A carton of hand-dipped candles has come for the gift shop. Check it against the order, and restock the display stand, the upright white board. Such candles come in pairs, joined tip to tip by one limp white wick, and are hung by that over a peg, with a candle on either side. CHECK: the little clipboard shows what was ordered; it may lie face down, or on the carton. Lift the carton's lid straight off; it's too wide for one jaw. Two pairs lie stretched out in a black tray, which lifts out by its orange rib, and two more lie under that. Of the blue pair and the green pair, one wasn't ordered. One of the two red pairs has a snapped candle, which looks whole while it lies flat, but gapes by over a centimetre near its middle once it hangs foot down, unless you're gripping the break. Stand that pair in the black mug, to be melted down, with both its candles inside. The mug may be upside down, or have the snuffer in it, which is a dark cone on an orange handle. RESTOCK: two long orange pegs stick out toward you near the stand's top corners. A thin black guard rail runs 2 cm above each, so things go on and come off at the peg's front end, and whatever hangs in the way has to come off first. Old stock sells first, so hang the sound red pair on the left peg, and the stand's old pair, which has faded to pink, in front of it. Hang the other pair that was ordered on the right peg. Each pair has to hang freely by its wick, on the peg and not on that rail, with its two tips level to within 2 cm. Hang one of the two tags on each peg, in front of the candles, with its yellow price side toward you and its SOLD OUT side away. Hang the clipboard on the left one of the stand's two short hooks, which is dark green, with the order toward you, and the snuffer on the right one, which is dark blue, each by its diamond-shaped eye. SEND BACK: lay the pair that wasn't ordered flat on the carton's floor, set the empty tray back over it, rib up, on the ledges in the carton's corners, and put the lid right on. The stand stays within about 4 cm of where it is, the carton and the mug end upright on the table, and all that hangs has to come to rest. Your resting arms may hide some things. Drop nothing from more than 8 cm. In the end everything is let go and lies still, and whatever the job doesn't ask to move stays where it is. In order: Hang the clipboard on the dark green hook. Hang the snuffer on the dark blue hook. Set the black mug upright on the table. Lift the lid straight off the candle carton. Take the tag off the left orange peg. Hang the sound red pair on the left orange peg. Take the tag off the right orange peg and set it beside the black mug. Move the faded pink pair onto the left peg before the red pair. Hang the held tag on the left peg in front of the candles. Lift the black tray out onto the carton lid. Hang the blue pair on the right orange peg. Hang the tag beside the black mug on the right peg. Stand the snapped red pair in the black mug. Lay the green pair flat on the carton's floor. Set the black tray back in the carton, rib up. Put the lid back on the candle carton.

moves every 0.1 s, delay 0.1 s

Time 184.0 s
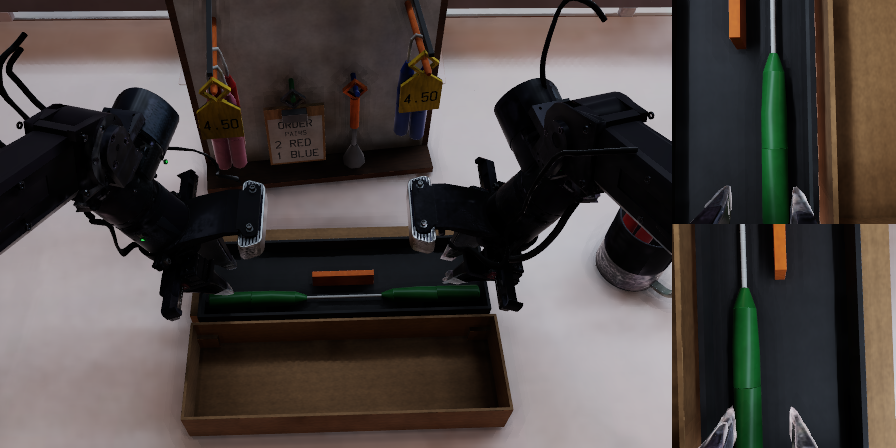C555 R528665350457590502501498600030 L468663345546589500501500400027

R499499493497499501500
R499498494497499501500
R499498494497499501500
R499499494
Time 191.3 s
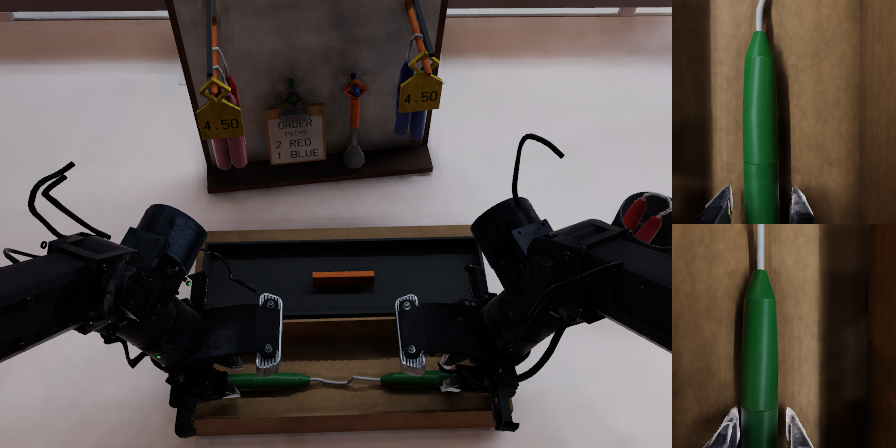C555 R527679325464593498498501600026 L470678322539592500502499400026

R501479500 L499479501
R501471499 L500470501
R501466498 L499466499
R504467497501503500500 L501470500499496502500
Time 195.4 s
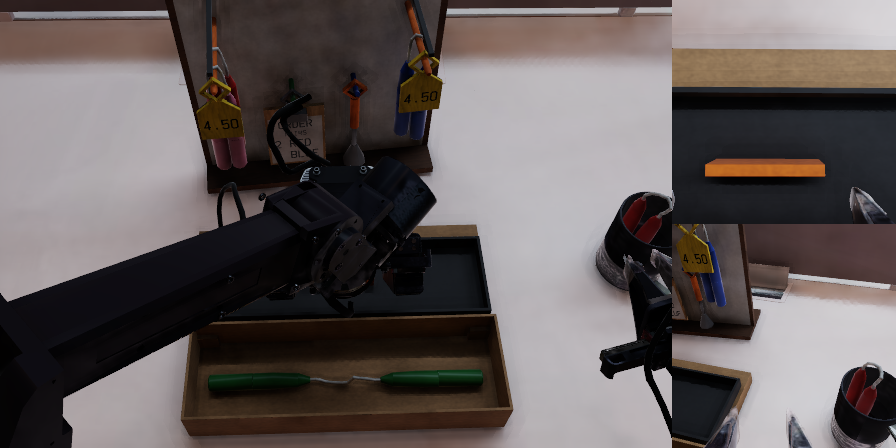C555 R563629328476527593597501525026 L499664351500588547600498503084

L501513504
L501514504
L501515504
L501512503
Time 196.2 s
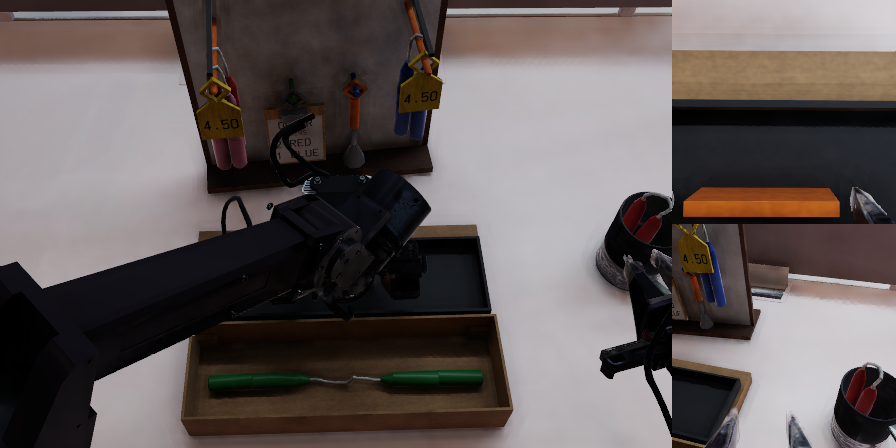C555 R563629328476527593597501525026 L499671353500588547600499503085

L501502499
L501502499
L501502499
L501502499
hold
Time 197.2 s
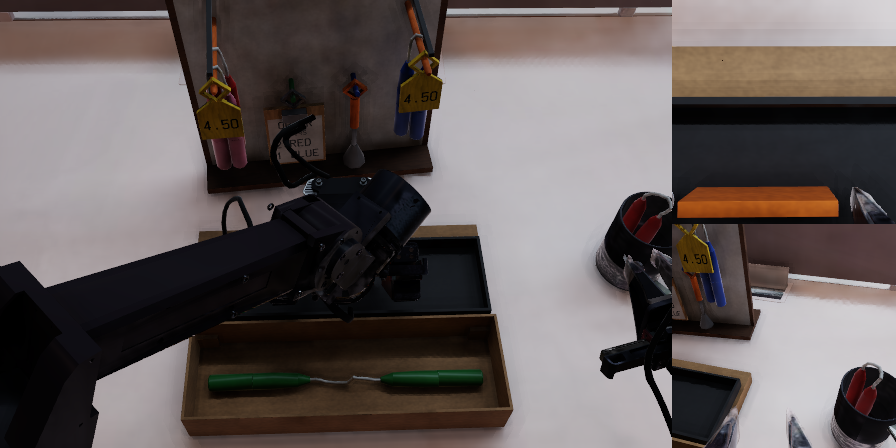C555 R563629328476527593597501525026 L499672353500588547600498502085

L500500500500500500460
L500500500500500500460
L500500500500500500460
L500500500500500500460
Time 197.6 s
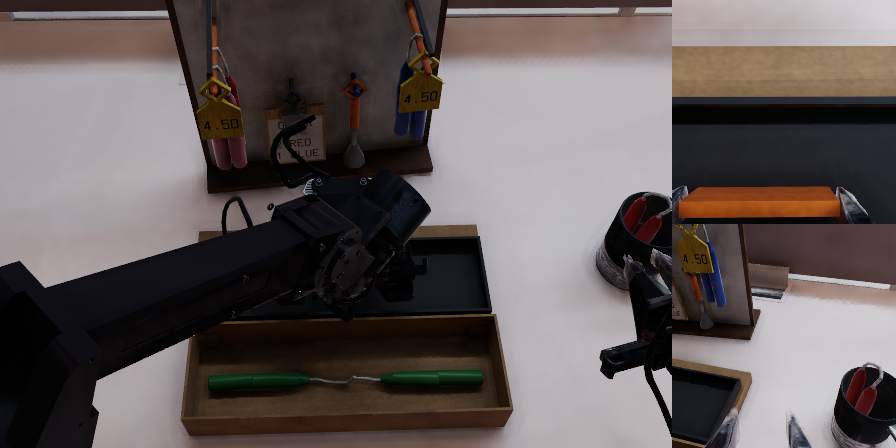C555 R563629328476527593597501525026 L499672353500588547600498502070

L500496500
L500492500
L499481500
L499471499
L499467495497500501490
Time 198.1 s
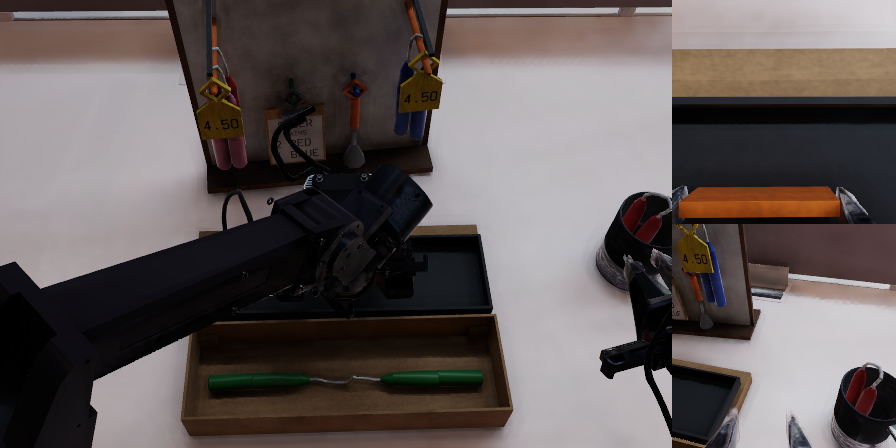C555 R563629328476527593597501525026 L499669353500589546600499502070

L499467490493500502490
L498479480490500503490
L496492470487500504490
L497501460489500503490
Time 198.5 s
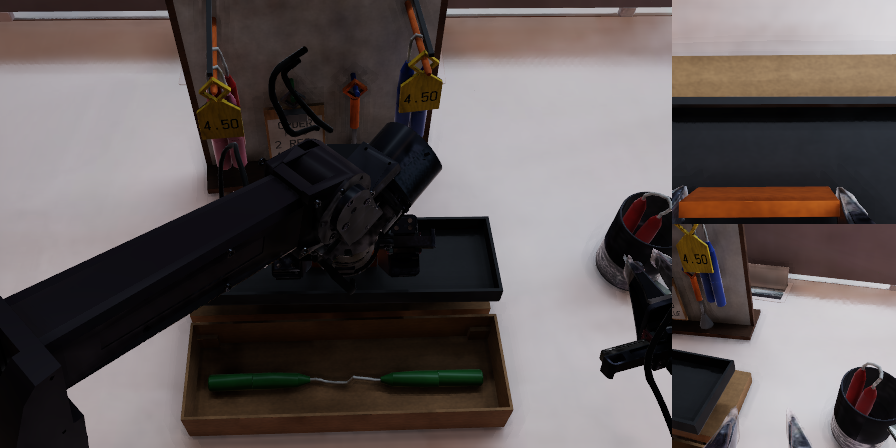C555 R563629328476527593597501525026 L499658350499592539600501502070

L499502456494499502490
L500500456
L501498458
L500498471
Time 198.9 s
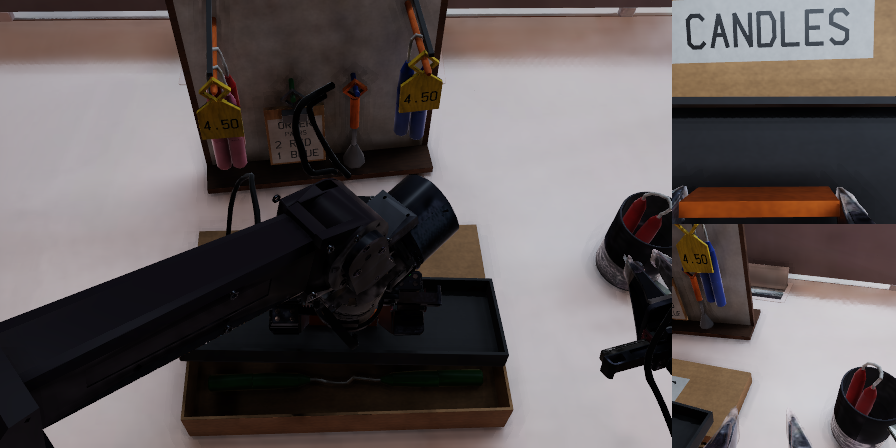C555 R563629328476527593597501525026 L499661333496595531600504501070

L499498481
L499497493
L498496499
L499495501
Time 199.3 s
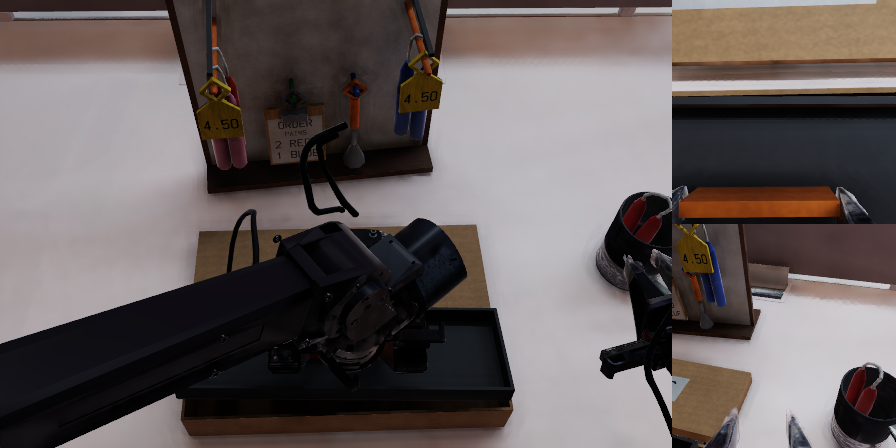C555 R563629328476527593597501525026 L499661326496595531600503501070

L499495501
L499495501
L499495501
L499496500
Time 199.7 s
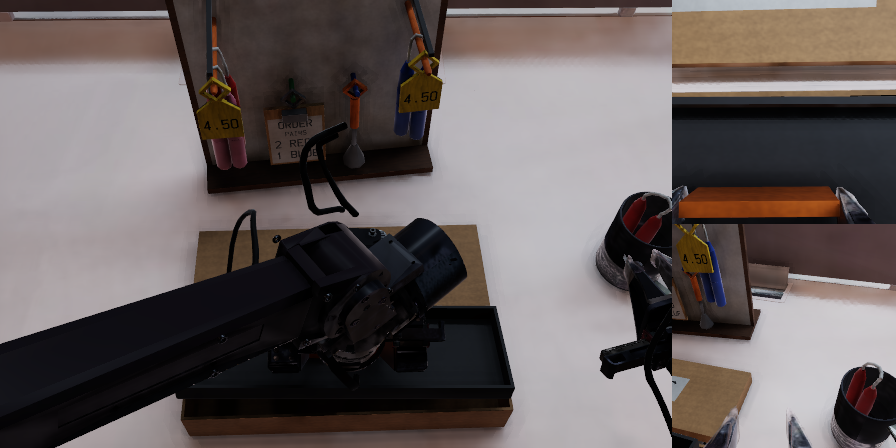C555 R563629328476527593597501525026 L499661326496595532600503502070

L499498500
hold
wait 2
L500500500499500500490
L500500500
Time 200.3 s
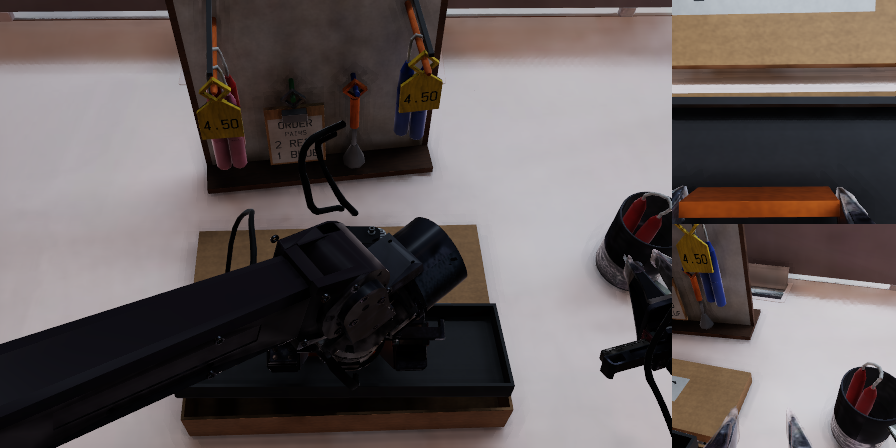C555 R563629328476527593597501525026 L499660326496595532600503502070

L500504500498500499490
L499508499497500500490
L500510499
L501512499
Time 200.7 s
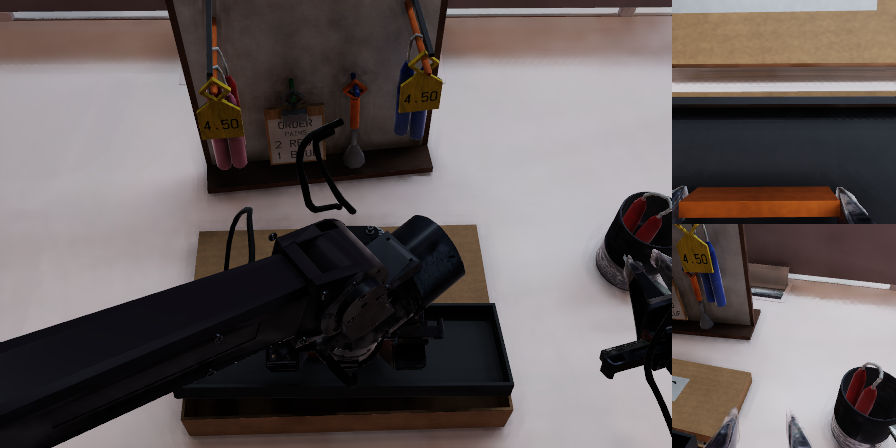C555 R563629328476527593597501525026 L499660326496595531600503502070

L504511499
L505508500
L506505500
L506503499499500498490
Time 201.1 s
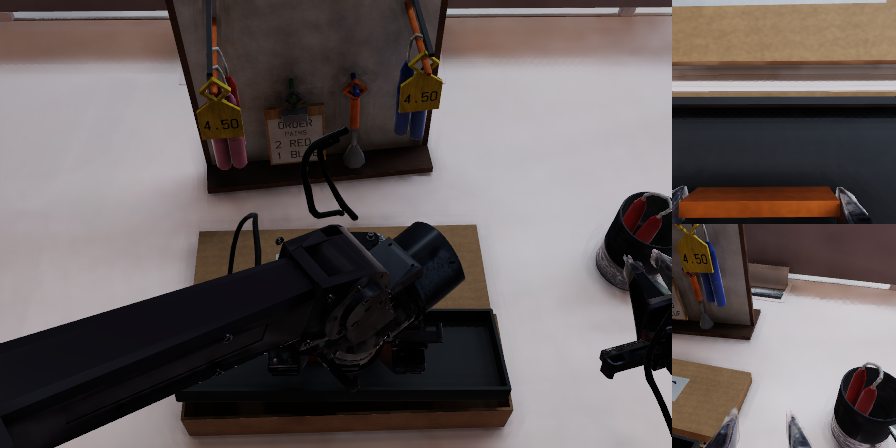C555 R563629328476527593597501525026 L499663326495595531600504502070

L505504499499500497490
L503506499499500496490
L501507499499500496490
L502505500499500496490
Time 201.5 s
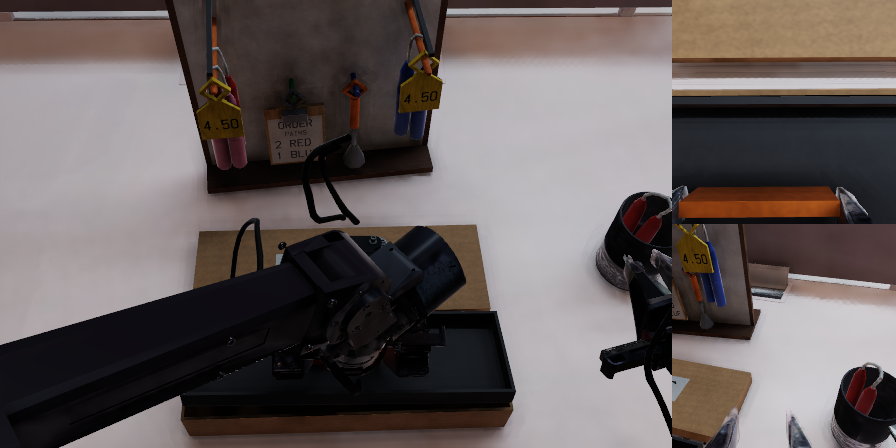C555 R563629328476527593597501525026 L500664326498595530600502502070

L502502502
L502501503
L501501503501500499490
L501502504502500499490
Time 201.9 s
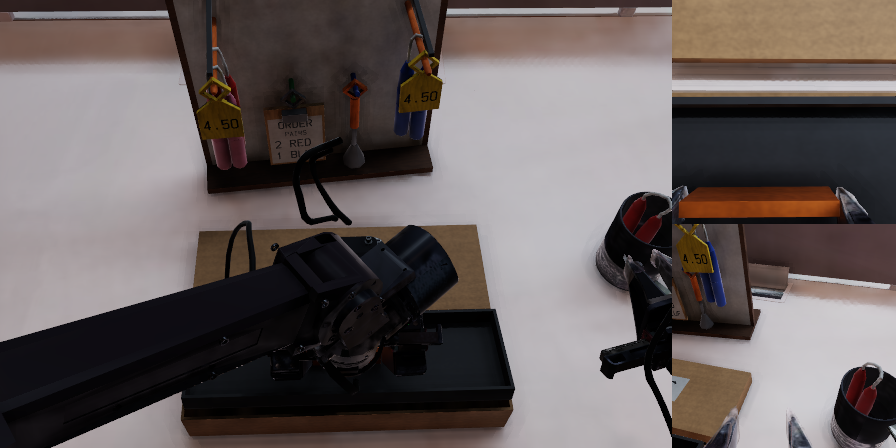C555 R563629328476527593597501525026 L500665326499595530600500503070

L502504503506500499490
L501505502510500500490
L501505503512500500490
L502506502511500499490
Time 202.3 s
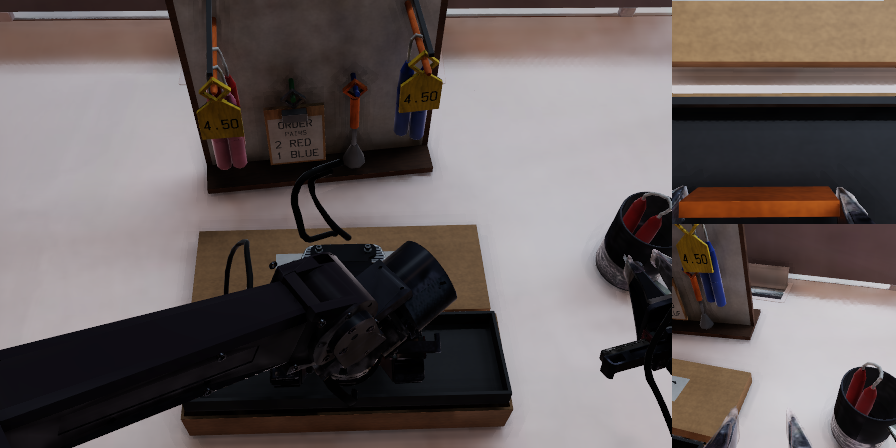C555 R563629328476527593597501525026 L499667326499593537600500503070

L502508502507499499490
L502510502504499499490
L502509502
L501509502
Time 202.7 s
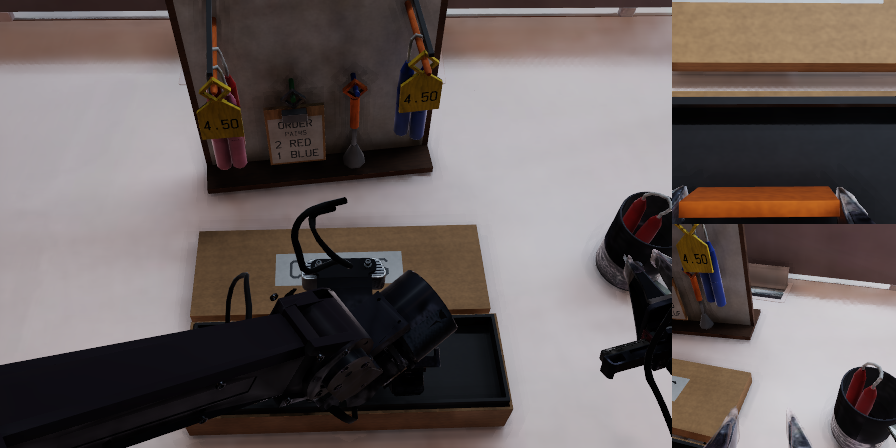C555 R563629328476527593597501525026 L499670326500590543600499503070

L501506502
L500505502
L500503502
L500503502
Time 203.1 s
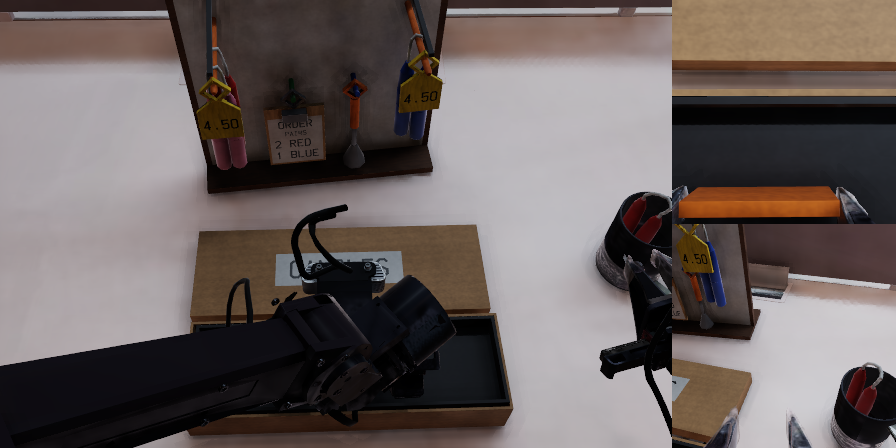C555 R563629328476527593597501525026 L500671326500590544600498503070

L500503501
L500503501
L500502502
hold
hold
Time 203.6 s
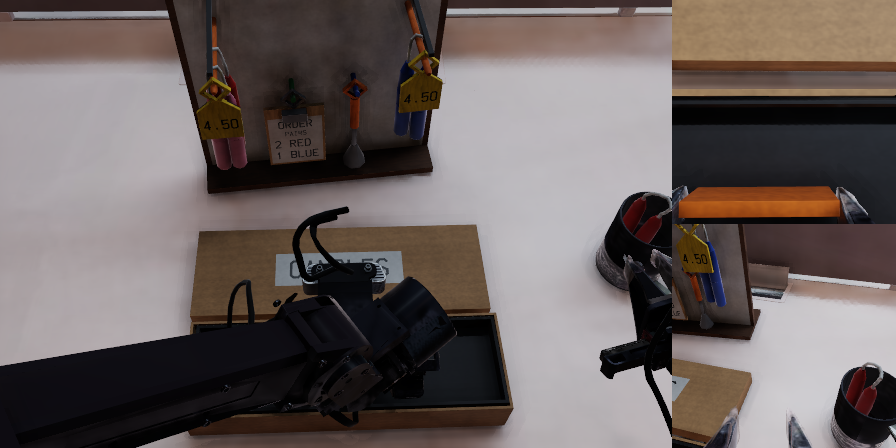C555 R563629328476527593597501525026 L500671326500590544600498503070

hold
R499503502498498497530 L501500500500500500516
R497506504496497495530 L501500500500501500516
R494513508493492490518 L500497499500500500514
